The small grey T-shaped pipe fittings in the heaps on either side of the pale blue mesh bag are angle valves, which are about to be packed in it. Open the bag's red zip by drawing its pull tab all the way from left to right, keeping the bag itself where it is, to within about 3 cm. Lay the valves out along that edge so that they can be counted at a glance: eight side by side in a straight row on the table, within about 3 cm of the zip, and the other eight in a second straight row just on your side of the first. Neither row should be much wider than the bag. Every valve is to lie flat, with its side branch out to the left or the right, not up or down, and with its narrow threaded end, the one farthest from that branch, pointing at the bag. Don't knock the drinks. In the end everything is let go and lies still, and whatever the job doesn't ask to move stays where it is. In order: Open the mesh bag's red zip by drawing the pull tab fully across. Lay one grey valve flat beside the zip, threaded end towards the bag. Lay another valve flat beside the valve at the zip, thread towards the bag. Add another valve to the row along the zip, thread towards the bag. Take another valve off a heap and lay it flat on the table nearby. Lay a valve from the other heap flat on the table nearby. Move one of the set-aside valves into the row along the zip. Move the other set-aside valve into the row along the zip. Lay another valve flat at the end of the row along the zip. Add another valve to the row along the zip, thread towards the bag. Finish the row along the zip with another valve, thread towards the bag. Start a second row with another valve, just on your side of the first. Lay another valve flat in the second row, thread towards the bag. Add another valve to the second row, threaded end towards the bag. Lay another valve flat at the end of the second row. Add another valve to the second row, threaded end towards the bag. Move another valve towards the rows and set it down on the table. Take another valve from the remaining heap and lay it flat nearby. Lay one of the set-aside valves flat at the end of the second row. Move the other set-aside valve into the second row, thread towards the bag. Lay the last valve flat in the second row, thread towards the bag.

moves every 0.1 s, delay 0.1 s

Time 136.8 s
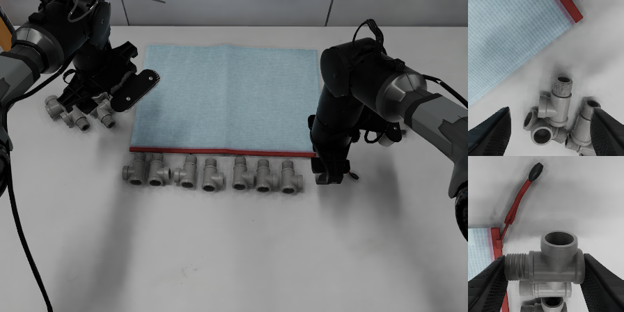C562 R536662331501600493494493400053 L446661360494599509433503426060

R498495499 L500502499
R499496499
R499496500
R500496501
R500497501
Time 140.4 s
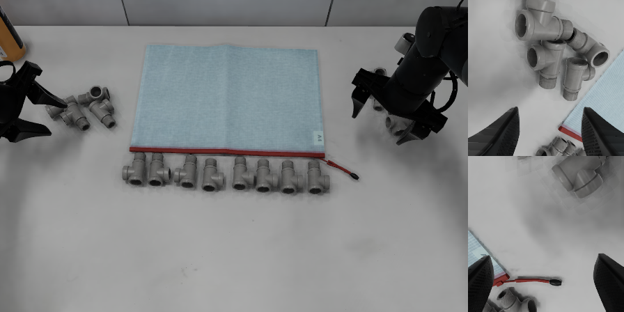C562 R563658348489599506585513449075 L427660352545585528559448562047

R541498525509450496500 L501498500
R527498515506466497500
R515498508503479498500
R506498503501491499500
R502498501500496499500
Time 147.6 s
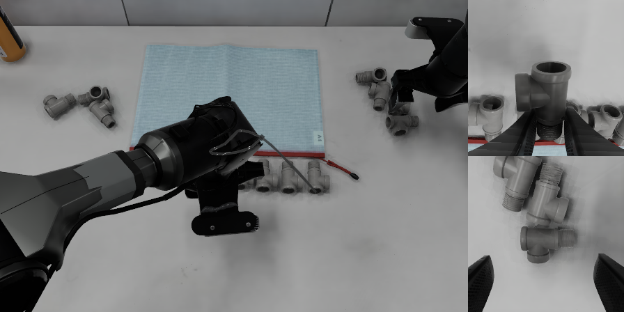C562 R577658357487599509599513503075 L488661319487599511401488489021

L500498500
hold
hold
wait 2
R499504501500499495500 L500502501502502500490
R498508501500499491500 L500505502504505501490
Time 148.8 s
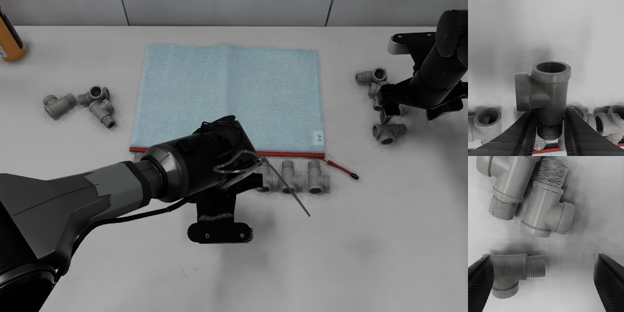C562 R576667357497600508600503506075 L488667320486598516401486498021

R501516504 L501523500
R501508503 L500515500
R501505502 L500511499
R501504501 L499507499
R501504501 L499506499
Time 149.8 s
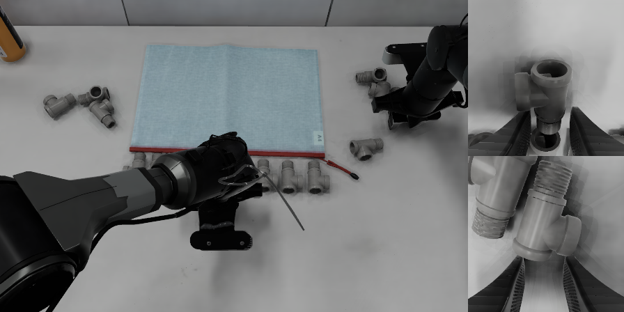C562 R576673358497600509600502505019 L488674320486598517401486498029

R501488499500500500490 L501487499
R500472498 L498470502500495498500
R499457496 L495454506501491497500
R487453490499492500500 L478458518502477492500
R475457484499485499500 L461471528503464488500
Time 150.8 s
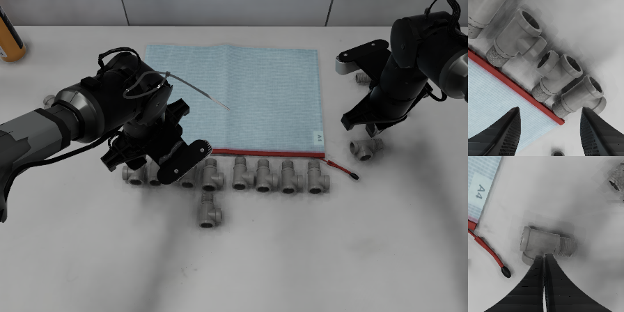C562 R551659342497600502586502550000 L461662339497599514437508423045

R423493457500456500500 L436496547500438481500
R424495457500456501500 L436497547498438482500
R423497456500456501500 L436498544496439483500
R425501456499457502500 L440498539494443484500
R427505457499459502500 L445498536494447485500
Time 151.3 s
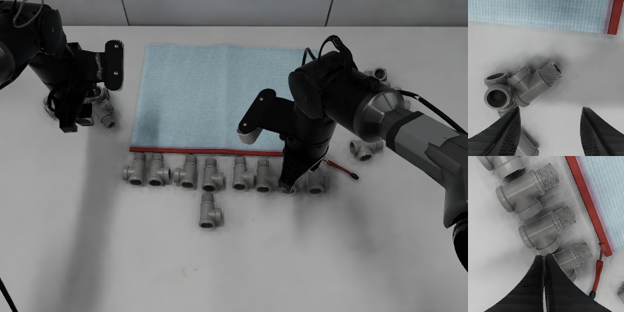C562 R519658325497600499539502592000 L433662360507599514521513403045

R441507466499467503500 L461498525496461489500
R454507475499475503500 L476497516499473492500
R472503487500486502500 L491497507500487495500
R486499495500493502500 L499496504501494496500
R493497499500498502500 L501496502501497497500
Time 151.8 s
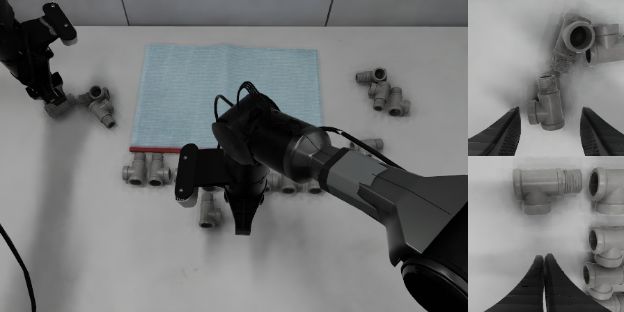C562 R502662315497600496507504600000 L422663367510598515556507417045

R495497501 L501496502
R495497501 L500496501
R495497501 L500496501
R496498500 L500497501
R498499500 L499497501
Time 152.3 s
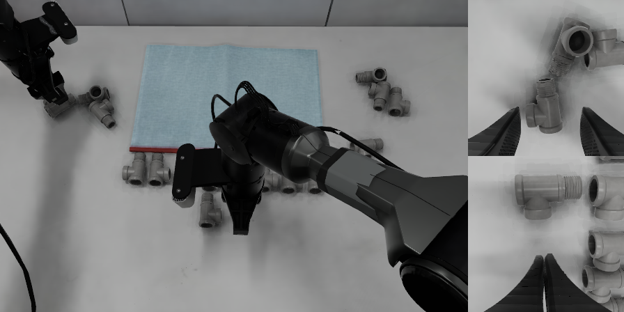C562 R501661315496600496507504600000 L423663367512598515557506418045

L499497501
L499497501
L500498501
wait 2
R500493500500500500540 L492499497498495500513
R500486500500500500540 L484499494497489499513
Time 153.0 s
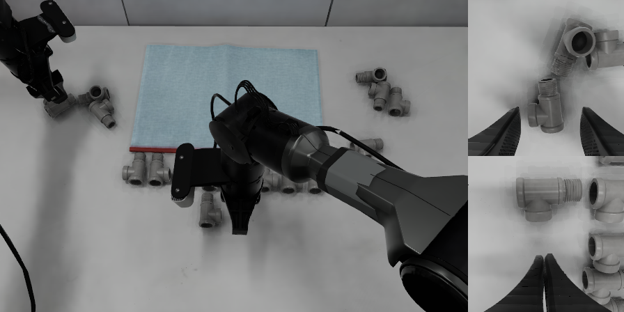C562 R501661315495600496507504600006 L423662367512598515558506418048

R503469500501500501538 L485512495497489499506
R506454499502501502518 L489526498497491499500
R518452502504510502505 L497537500497496499500
R529458507505519502500 L502545502
R551474516503537499521 L504538501
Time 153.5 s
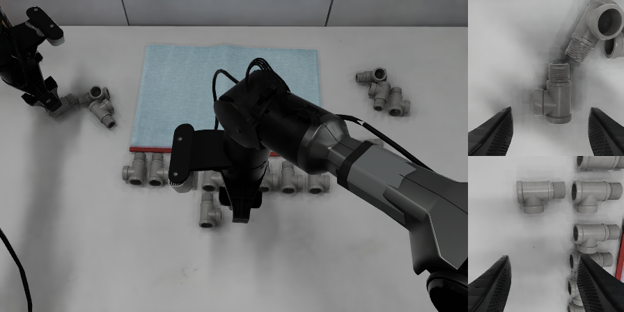C562 R502646317490599502514499599049 L418669367512598513567502426057

R568488521501549497521 L504527500
R580496525502557499510 L504516500
R583498526505560501500 L504510500
R582497528508561505500 L504509499
R579495530511560508500 L504510499
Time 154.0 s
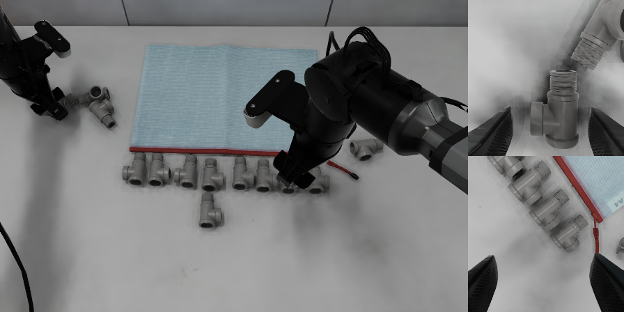C562 R529643325495599510573497568069 L418674367512598513568502426057

R572495528511555509500 L504510499499501500460
R566496525510550509500 L503508499499501500460
R547497517508535507500 L502505499500501500460
R531497510505523504500 L501504499500500500466
R516497504503511502500 L501497499500500500466
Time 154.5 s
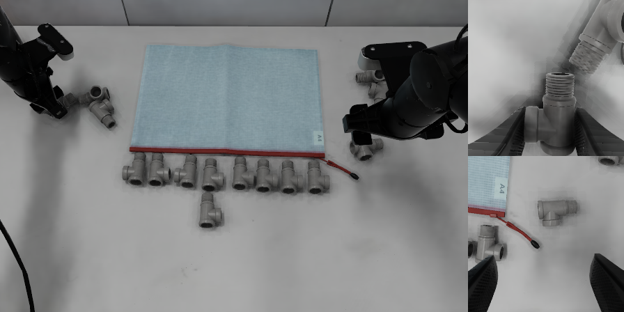C562 R555643335497597526600502505069 L418676367512598513567501426035

R508498501502505500500 L501491498500500500466
R505498500 L501475496
R505498499 L501459494
R505498498 L513455485500495501490
R505498498 L524458478500490501490
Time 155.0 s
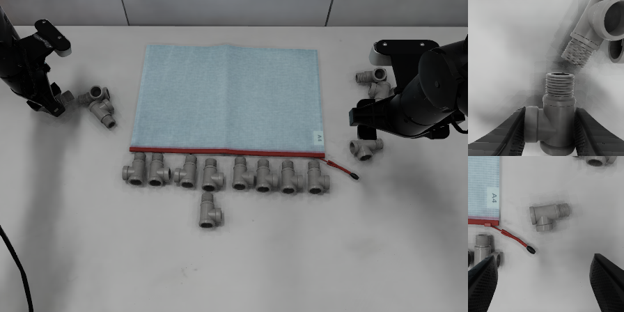C562 R557643335497596527600503499069 L419671365512599512568501426035

R504498499 L543473464500484501490
R503499500 L555486454500479501490
L562493450502476502490
L564493449503474502490
L564492450504474501490
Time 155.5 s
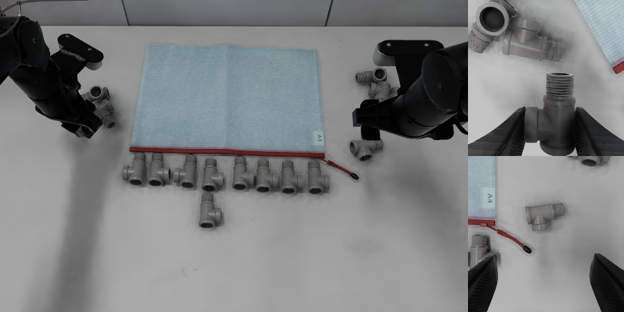C562 R558642335498596528600502499069 L440663346508599511584500445035

L563492451504473501490
L563496451504473501490
L563499450504473500490
L556502456504476500490
L550504462504478500490
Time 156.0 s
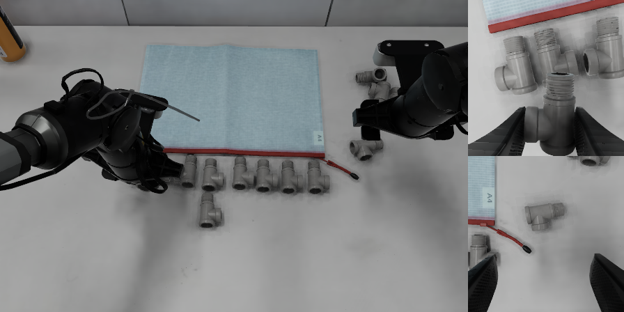C562 R558642335498596528600502498069 L467664322500599514597503478035

L532501477504485500490
L519500488503490500490
L507499497502496500490
L500499502
L499499503
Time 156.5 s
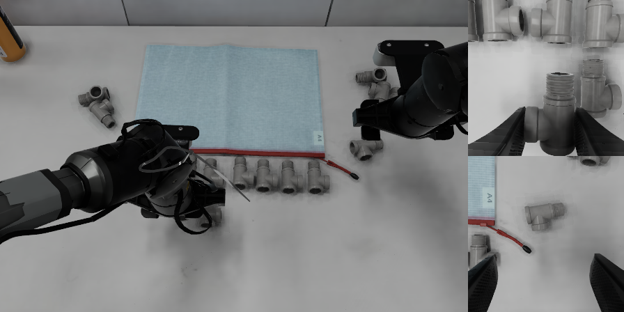C562 R558642335498596528600502498069 L479665313497599516600503495035

L499499503
L499499503
L499498503
L499499503
L500499502
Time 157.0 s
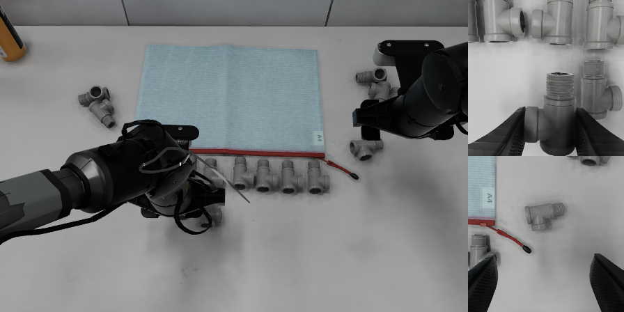C562 R558642335498596528600502498069 L478665313497598517600504496035

L500499502
hold
hold
R501514507500495499507 L501506500501499500490
R502528514501490497507 L501514500501497499490
R502537517501487496500 L501523499
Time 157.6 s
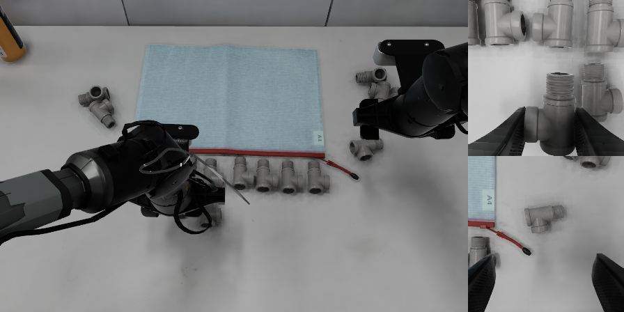C562 R558643336498596529600502500074 L479665314497598518600504496035

R502540517500487496500 L500528498
R501527511500491497500 L500526498
R500514505499495498500 L500522498
R500507501 L500515498
R500505500 L499510499
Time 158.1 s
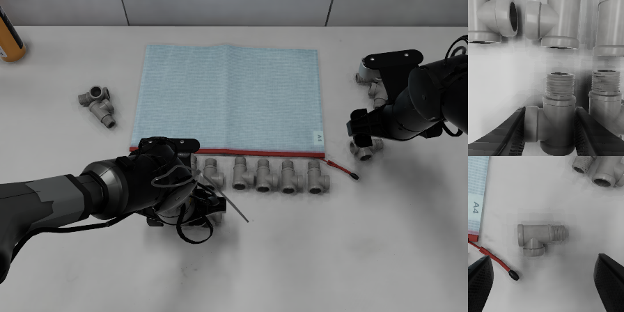C562 R559654341498595530599499512076 L479675314497598519600503498035

R500504500 L499506498
R500504500 L499504498
R500503500 L498504498499500501514
L498505497499500501507
L498505497
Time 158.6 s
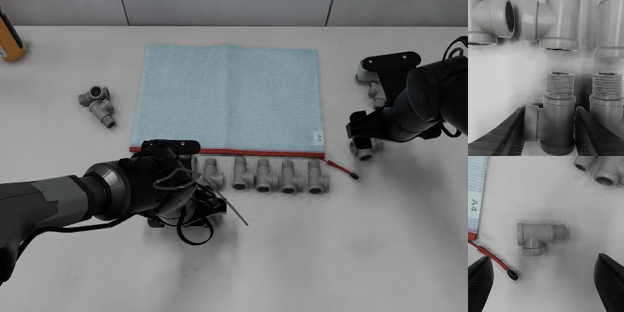C562 R559655341498596529599498513076 L479676314498598519600503498040

L499504497
L499496498
L499487498
L498470499499502501500
L498453502499503501500
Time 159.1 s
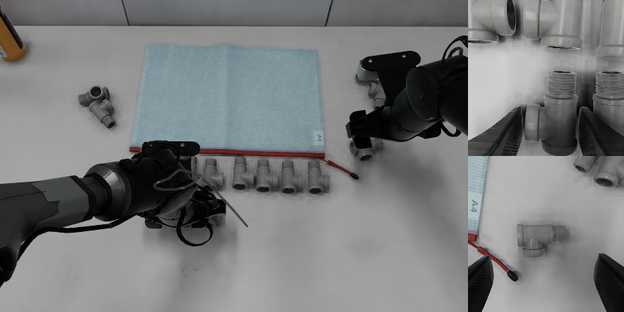C562 R559655341498596529599498513076 L478675313497598519600504498042

L494454511499515503500
L487463518499526505500
L477479528498542508516
L471488536497553510516
L468493540496560511509
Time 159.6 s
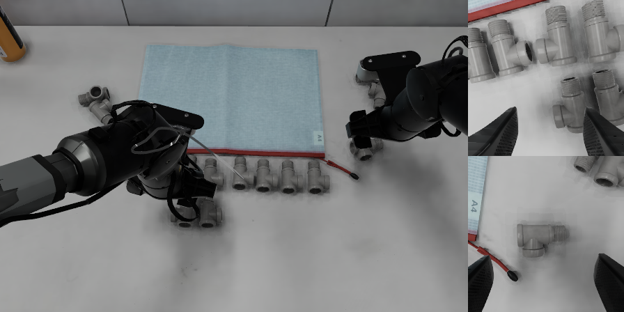C562 R559655341498596529599498513076 L474662321497598519593510465053

L468497541495562512500
L467498540494563512500
L468498540494563511500
L468498540493563511500
L468498540493563510500
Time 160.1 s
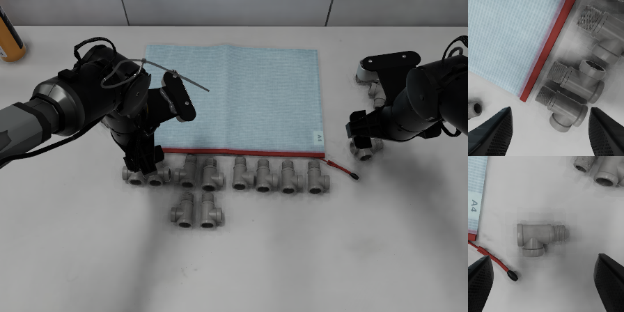C562 R559655341498596529599498513076 L460662341496599516521517404058

L468498539492563510500
L467498539491563510500
L472498532492554508500
L477498525492545507500
L486498514494527504500
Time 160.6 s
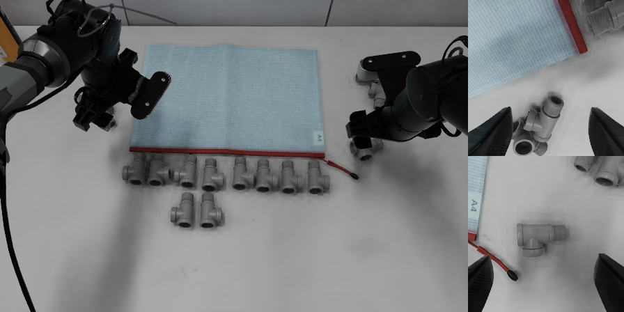C562 R559655341498596529599498513076 L449662356494599512447507415058

L493498506496515501500
L497498501498506500500
L498497500498503499500
L498497499
L498497499
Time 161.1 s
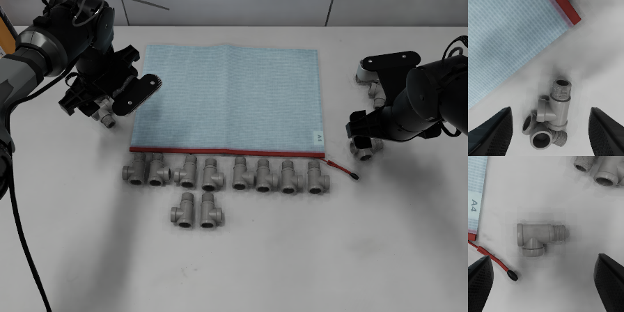C562 R559655341498596529599498513076 L447662359493599510432502427058

L499498498
L499498498
L499498499
L499498499
hold
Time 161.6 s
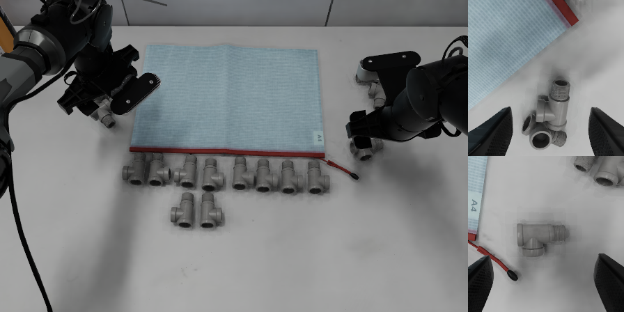C562 R559655341498596529599498513076 L446662359494599508432502427058

hold
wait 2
R499505503496500500500
R499510506491500500500
R499526508491500500500
R499539508492500501500
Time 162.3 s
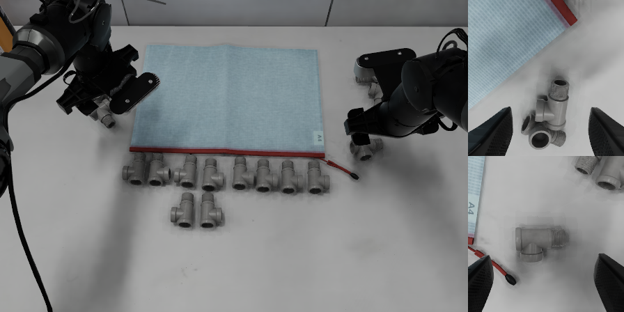C562 R559657343499597524599498514076 L446662359494599508432502427058

R499542508496501501500
R499538510
R498524510502501502500
R498515508503501502500
R499506506503501502500
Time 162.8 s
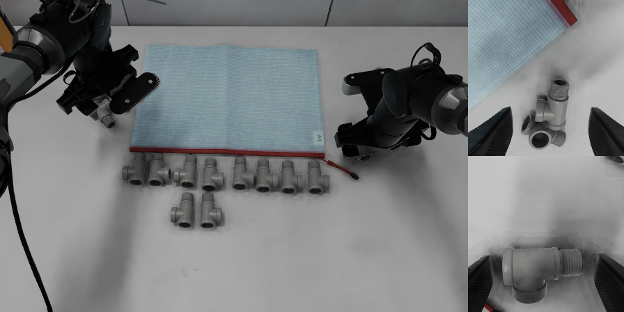C562 R559672345499599517599498515076 L446662359494599508432502427058

R499503504
R500502502
R500502501
R500503501500501501460
R500503500500501501460
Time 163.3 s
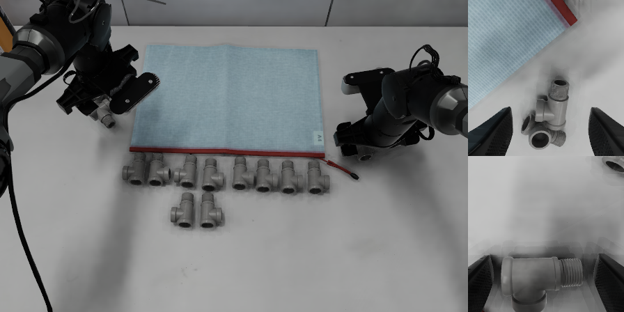C562 R559673346498598519599499515068 L446662359494599508432502427058

R500503500500501501460
R500503500500501500460
R500497499500501500460
R500491498500501500460
R500475496
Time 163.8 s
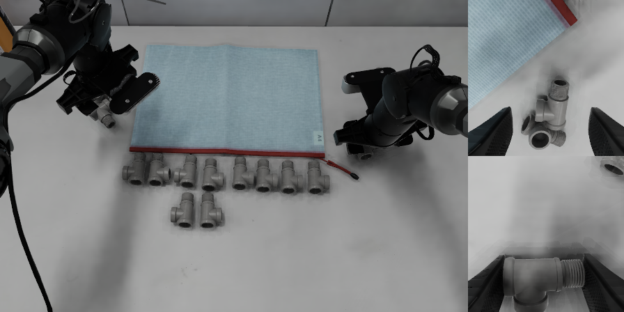C562 R559673346498598519599499514054 L446662359494599508432502427058

R500459494
R494450491499496500490
R488448490499492500490
R468461481498479500490
R449473473497467499490
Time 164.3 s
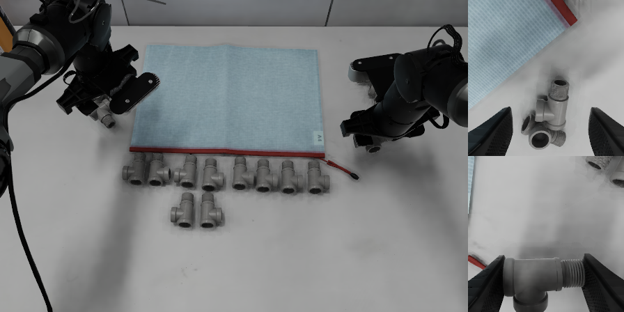C562 R557659343497599517598499521054 L446662359494599508432502427058

R431483464496455500490
R423489457496448500490
R420493453497445501490
R420495452497444502490
R422501454499446504490
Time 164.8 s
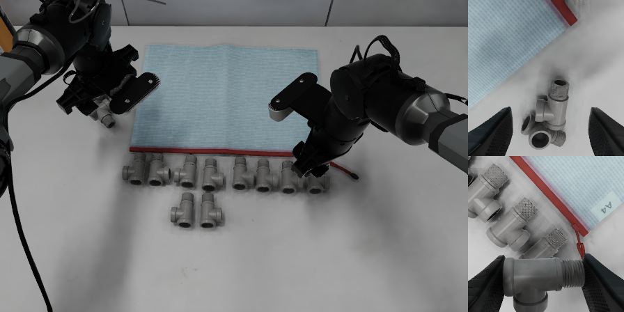C562 R526657329487599507561503579054 L446662359494599508432502427058

R424508456500448505490
R439510465500458505490
R451508475501467505490
R469502488502481504490
R483497497503490503490
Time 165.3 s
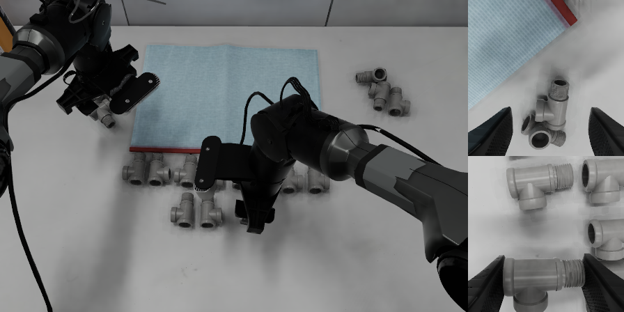C562 R503663315482598494509507599054 L446662359494599508432502427058

R491494500502496502490
R493493501502498502490
R494493501
R494493501
R494494501
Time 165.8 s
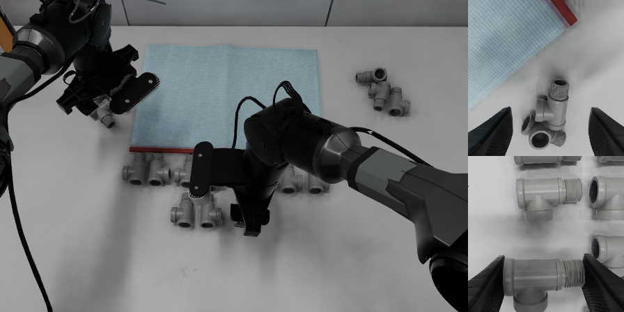C562 R503663315481598495507506600054 L446662359494599508432502427058

R496495500
R497496500
R499497500
R500498500
hold
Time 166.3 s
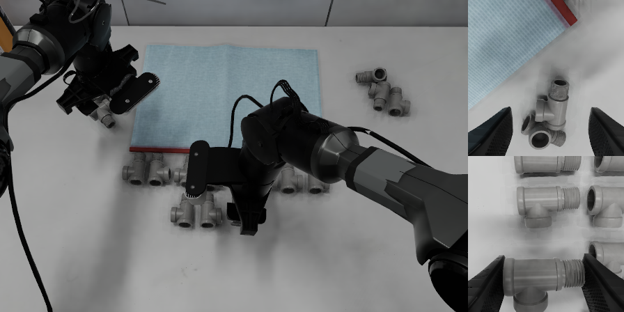C562 R501662315480598496506506600054 L446662359494599508432502427058

hold
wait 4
R499504500502500497490 L498505500
R497507500505499495490 L496509500500499500500
R496517500505499495490 L494522502
R498528502504500496490 L494533505
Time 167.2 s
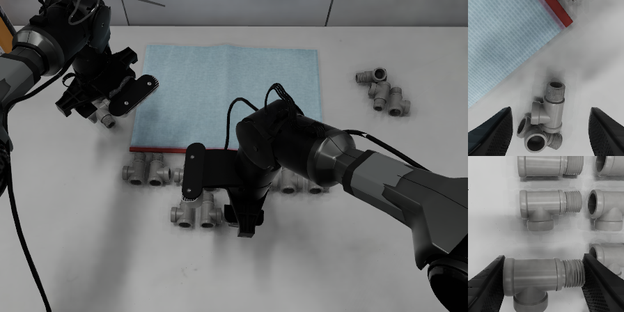C562 R500662315482598498505503600054 L445663358494600507432501427058

R501533502502500497490 L495538506
R503533500 L496539505
R503525500 L497529504
R502518500 L498520503
R502512500 L498512502
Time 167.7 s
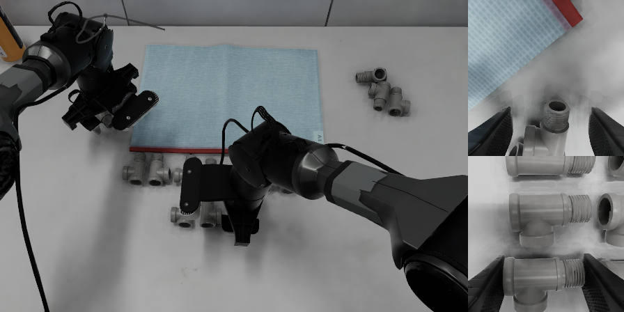C562 R499671315483599501505500600054 L444674359494600507432501427058

R502510500 L498508502
R503509499500500498514 L499507502
R503508499499500498507 L499507501
R503508499 L499507501501499501460
R503508499 L499507501501499501460
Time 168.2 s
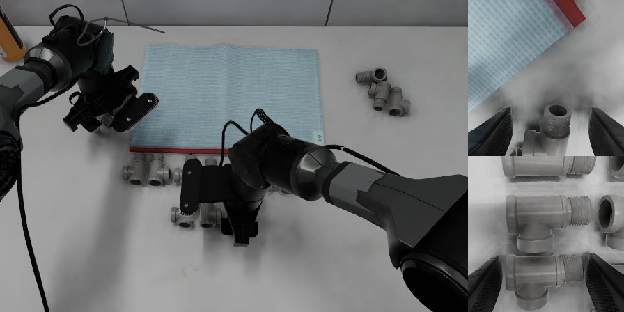C562 R499672315483599501505500600061 L444676360494600508432502427051

R503500499 L499506501500500501460
R502491499 L499504500500500501476
R502472499 L500497500500500500479
R501455499500501499500 L500490500500500500479
R507450503499511499500 L501474498500499500479
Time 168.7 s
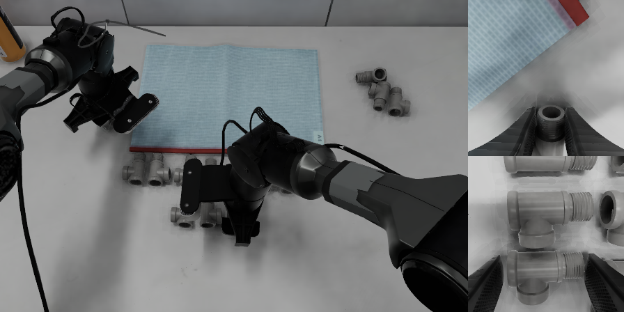C562 R500669315485599501505500600061 L444676360494599508433502426022

R513456506497520499500 L503458497500498500490
R524471513493537498500 L507454492501487498490
R534482519491549497500 L512457487502477497490
R541487524491558496500 L520472477502461495490
R543489526492562496500 L525484469501449493490
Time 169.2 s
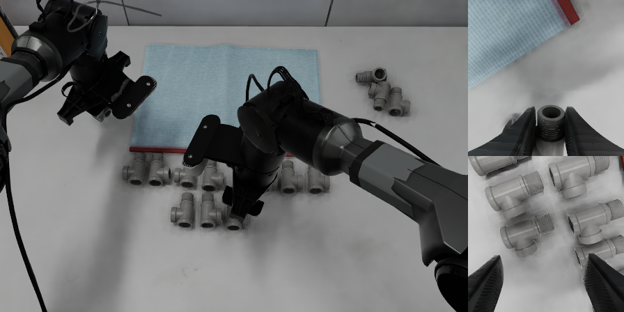C562 R508656320488599501553506585061 L445664356493599508451503413022

R542490526493563496500 L528492463500441492490
R542491525494564496500 L528494462500438493490
R541493524495561497500 L528493463500437494490
R540495522497559498500 L528492464500437495490
R531496517499545499500 L528492464500437496490
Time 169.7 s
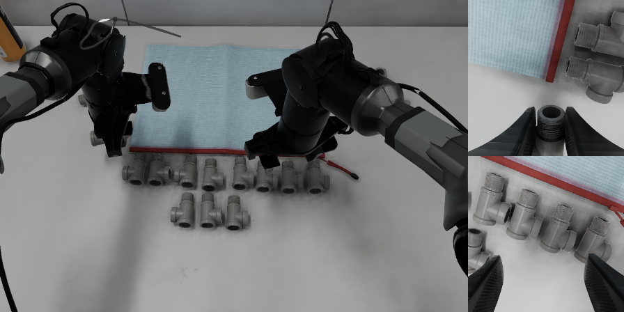C562 R522652330493600503598507521061 L453664342495600502526504404022

R524497513500534499500 L528492464499436497490
R514497507500518499500 L529493464499436498490
R508497503500509499500 L529494464498436499490
R505497502500503499500 L526496467498442500490
R504497501 L524497470498447500490
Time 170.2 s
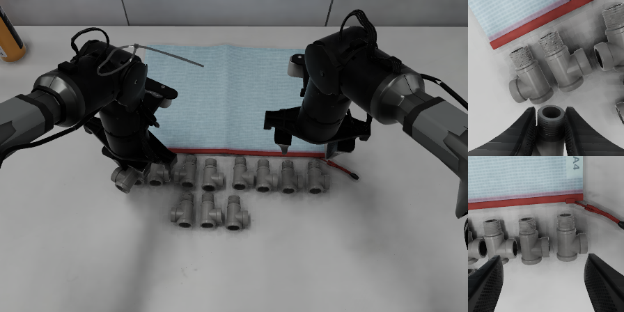C562 R529652333495600505599505485061 L463664326494600495595504469022

R504497501 L518496479499462500490
R504497501 L514495486500474499490
R503498501 L510494494501488498490
R503498500 L507494497501495498490
R502499500 L506494499
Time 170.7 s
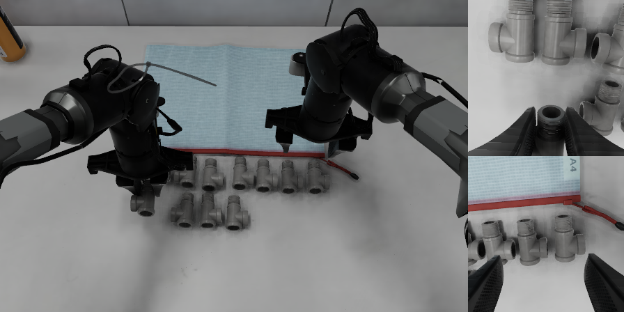C562 R530652334496600505599505484061 L467664320495599491600506504022

L506494499
L506494499
L506494499
L505495500
L503497500
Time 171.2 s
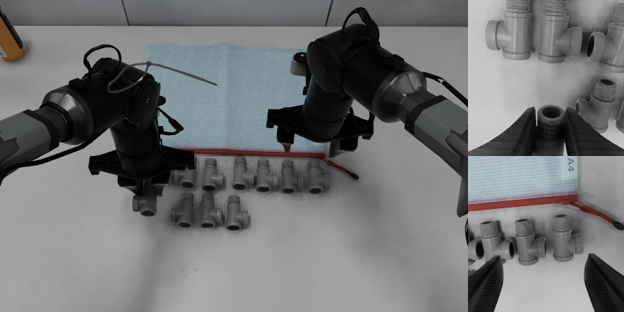C562 R530652334496600505599505484061 L468663319496600491600505505022

hold
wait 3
R507500505 L502500500498503493490
R514501510501501500500 L503500500496507485490
R533504523503502500500 L503508500496508485490
R548507533505502500500 L500518500497506488490
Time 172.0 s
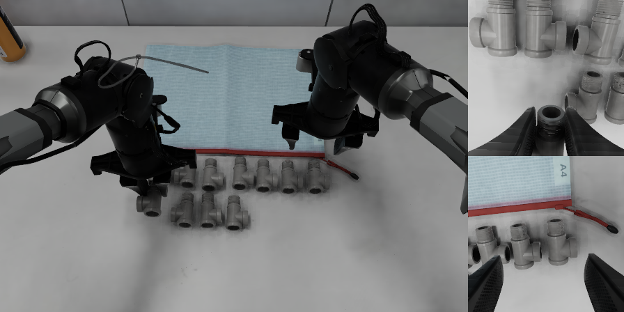C562 R533652335496600505598505482061 L470663319505599489600495501022

R562510544506502499500 L499528499499503494490
R567513551508502499500 L498536499499502498490
R569514553508501499500 L497535499
R569514552508501499500 L497531499
R559512545507501500500 L497521499
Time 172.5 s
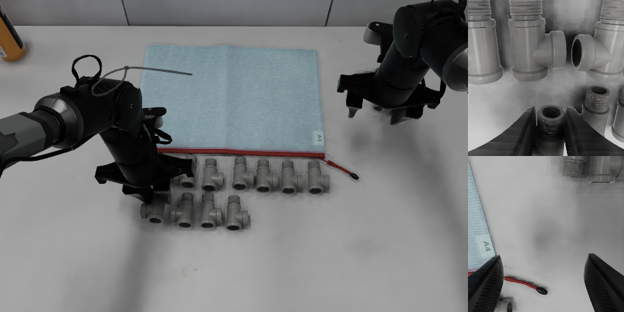C562 R563655354498599514597506477061 L470673319512599488599487498022

R549510538506500500500 L497515499
R529508525504499500500 L497510499
R513506515503499500500 L496508498
R501505508 L496508497498501500514
R497504505 L496507497498501500508
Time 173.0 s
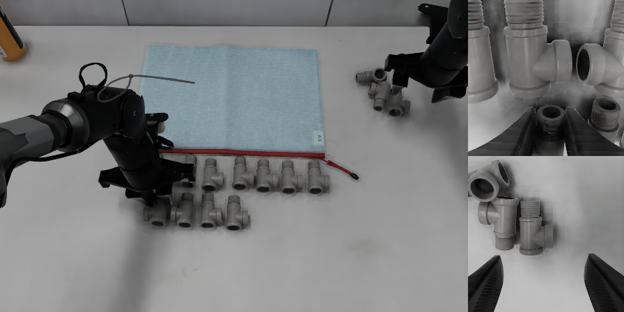C562 R578657363499598518597506475061 L471676320513599488599487498022

R496504504 L496507498
R496504503 L496507498
R496504503 L495500498
R497504503 L494492497
R497504503 L491474500
